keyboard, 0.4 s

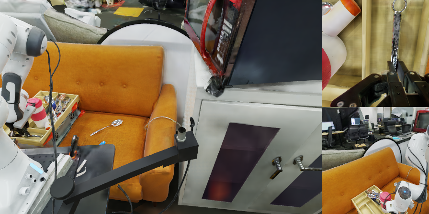R -772 867 697, 2 100 7, -12 8 -99, 11. Camera 1073, 0 68 73, 100 0 0

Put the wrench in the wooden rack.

> f8 s1 x11
